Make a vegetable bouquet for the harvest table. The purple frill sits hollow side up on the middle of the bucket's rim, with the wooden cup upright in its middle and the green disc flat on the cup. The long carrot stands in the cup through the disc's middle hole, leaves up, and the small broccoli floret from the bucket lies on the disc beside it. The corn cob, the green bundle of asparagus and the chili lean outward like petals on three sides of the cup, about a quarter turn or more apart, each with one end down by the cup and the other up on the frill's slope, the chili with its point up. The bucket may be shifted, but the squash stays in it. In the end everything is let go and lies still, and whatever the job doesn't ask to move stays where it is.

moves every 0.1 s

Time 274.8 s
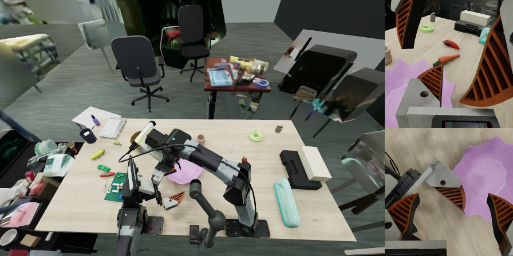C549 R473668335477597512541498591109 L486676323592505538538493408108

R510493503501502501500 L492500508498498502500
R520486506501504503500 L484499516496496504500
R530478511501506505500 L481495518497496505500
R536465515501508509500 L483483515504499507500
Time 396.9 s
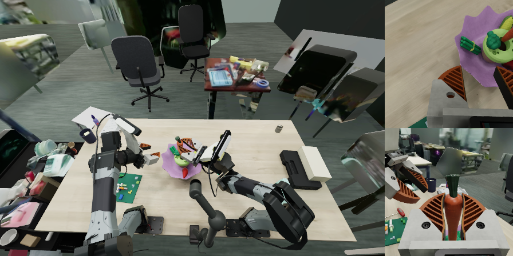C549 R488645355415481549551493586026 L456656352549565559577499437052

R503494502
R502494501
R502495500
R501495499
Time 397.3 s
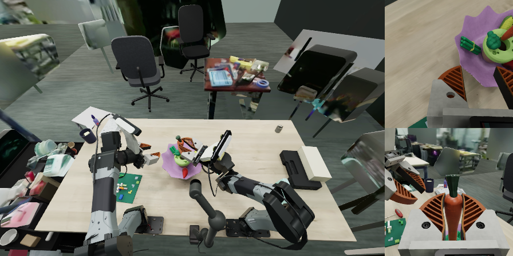C549 R488645356416481550552493585026 L456656352549565559577499437052

R501495499
R501495499
R501496499
R500497499
hold
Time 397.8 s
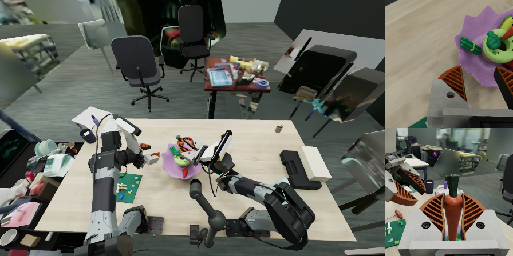C549 R488644356416480550552493585026 L456656352549565559577499437052

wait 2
R501504498499500499500
R503508496498500499500
R504514496497500497500
R503522498495500496500
R500528501494500495500
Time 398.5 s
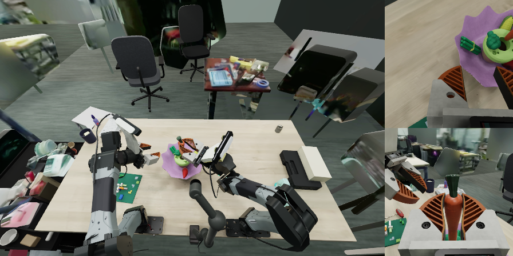C549 R489645354416481550552494585026 L456656352549565559577499437052

R498530503493500495500
R497536506492500494500
R496541508491500493500
R496538507491500493500
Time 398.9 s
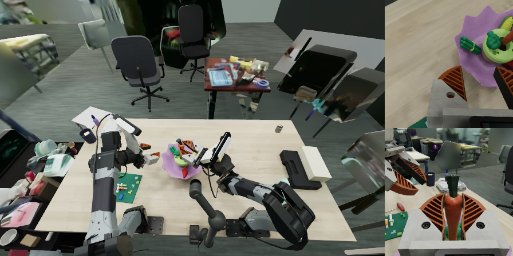C549 R488651355415486551552496585026 L456656352549565559577499437052

R498533505492500494500
R499530505493500494500
R499532505493500494500
R499532505493500494500
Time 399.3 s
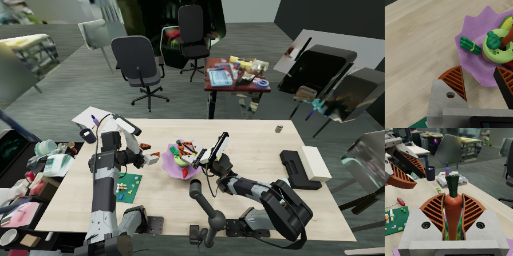C549 R488654356415490551552497585026 L456656352549565559577499437052

R500531504493500495500
R500530503494500495500
R500530503493500495500
R501528503494500495500
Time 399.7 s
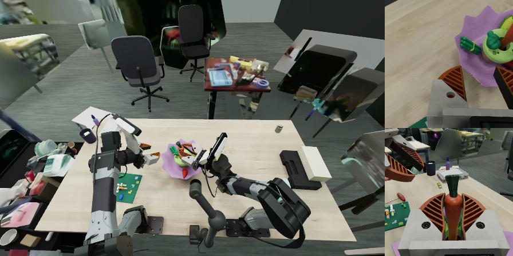C549 R488658356415493552552499585026 L456656352549565559577499437052

R501525503495500496500
R501523502495500496500
R501521502495500496500
R501518502496500497500
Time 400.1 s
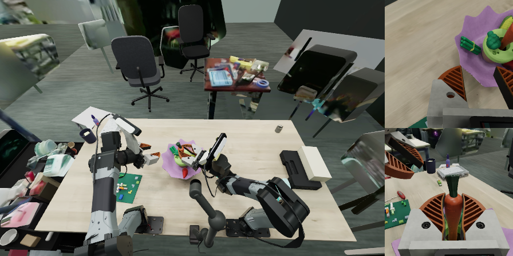C549 R488660356415494552552500586026 L456656352549565559577499437052

R501518502496500497500
R501517502496500497500
R501515501497500497500
R501510500
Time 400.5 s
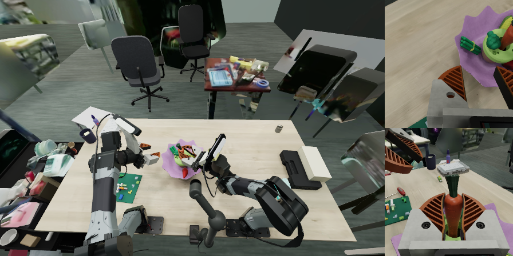C549 R488663356415497552552501586026 L456656352549565559577499437052

R501506500
R501504501
R501502501
hold
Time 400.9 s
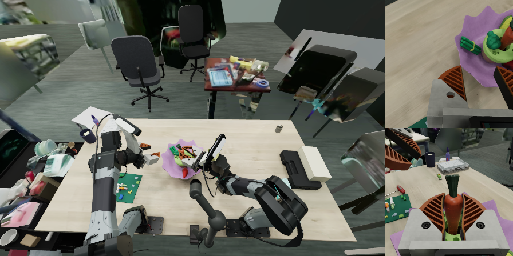C549 R488664357415498552552501585026 L456656352549565559577499437052

hold
hold
R500500500500500500533
R500499500500500500533
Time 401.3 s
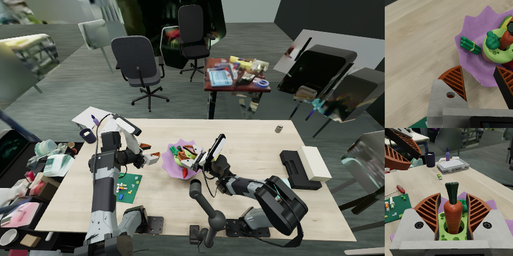C549 R488664357415498552552501585041 L456656352549565559577499437052

R500500500500500500517
hold
hold
hold
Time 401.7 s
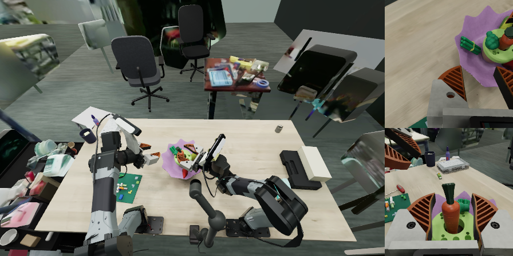C549 R488664357415499552552501585058 L456656352549565559577499437052

R508497495501501501500
R517494491503502502500
R528488485504504503500
R534479481506505504500
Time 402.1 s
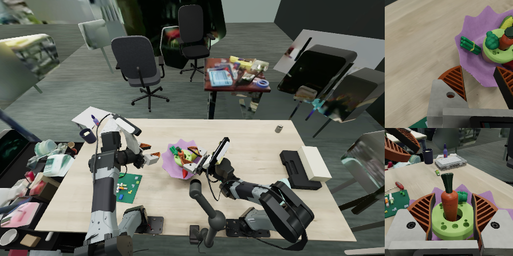C549 R494665353416499554554501584058 L456656352549565559577499437052

R525481485505503504500
R527484492502504500500
R531490496497506496500
R539483499498507495500
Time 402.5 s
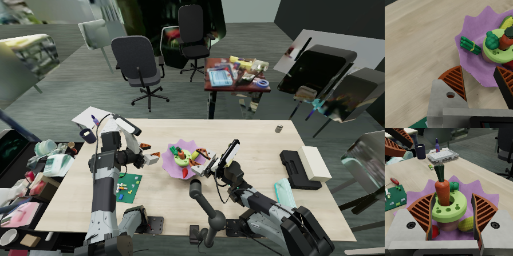C549 R505665351420505560561504579058 L456656352549565559577499437052

R540474501501507496500
R530474503503504497500
R526467504505503498500
R524467505504502497500
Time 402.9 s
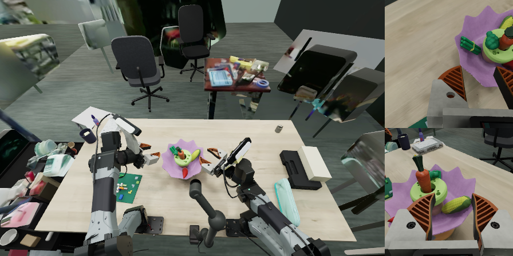C549 R518665352427515567568506573058 L456656352549565559577499437052

R523469505504502497500
R518468503506500497500
R509471499507498498500
R506473498507498498500
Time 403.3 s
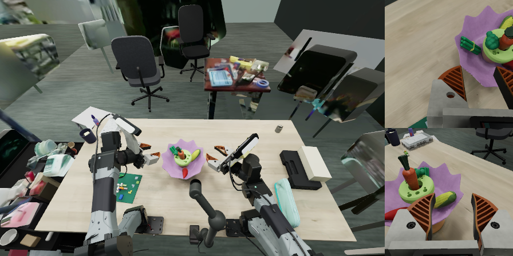C549 R525663354431520569571507570058 L456656352549565559577499437052

R507475499506498498500
R509475500506499498500
R507475500506499499500
R505476499506499499500
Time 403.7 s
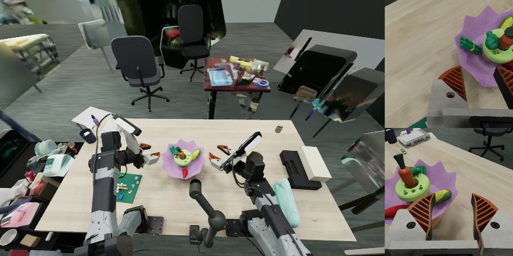C549 R529662354432522570573507569058 L456656352549565559577499437052

R505477499506499498500
R506476500506499498500
R505476500507499498500
R502477499507499499500
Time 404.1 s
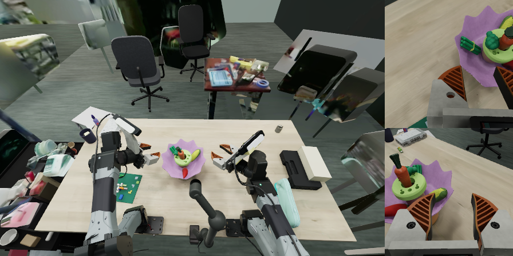C549 R531661355433524571574506567058 L456656352549565559577499437052

R499480498506498499500
R498480498506498499500
R498479499507498500500
R498479499507498500500
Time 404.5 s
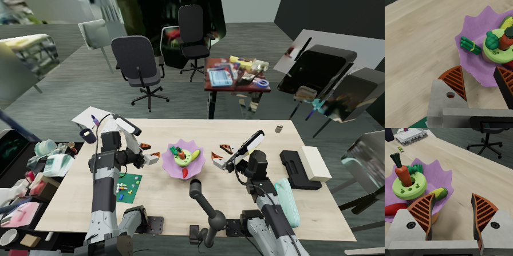C549 R531661355433524570573506568058 L456656352549565559577499437052

R499480499506499500500
R499482499506499500500
R499488499504499500500
R499495499
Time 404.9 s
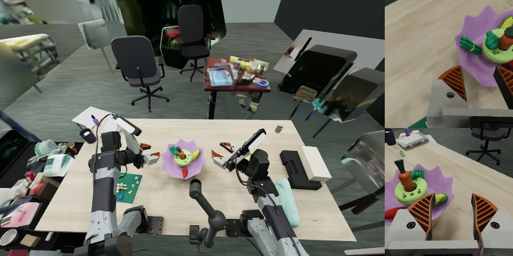C549 R531656354432521570572503569058 L456656352549565559577499437052

R500498500
hold
hold
hold
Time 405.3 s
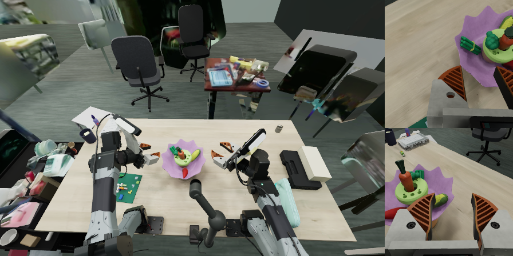C549 R531656354432520570572503569058 L456656352549565559577499437052

hold
hold
hold
hold
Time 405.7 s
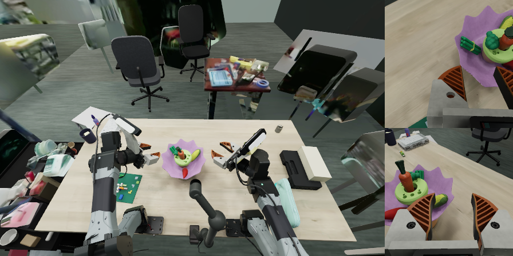C549 R531656354432520570572502569058 L456656352549565559577499437052

hold
hold
hold
hold
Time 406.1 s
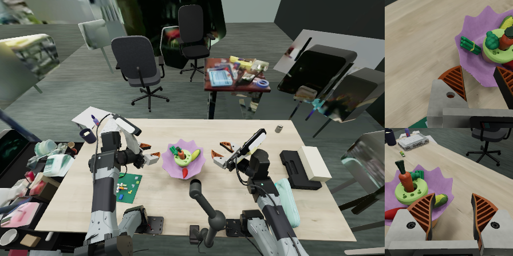C549 R531656354432520570572502569058 L456656352549565559577499437052

hold
hold
hold
hold
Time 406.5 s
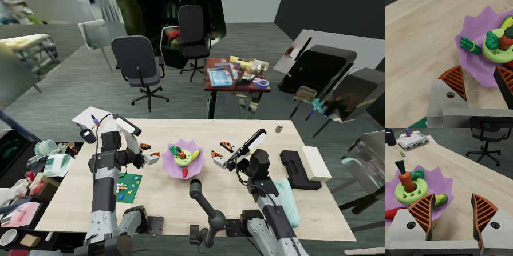C549 R531656354432520570572502569058 L456656352549565559577499437052

done
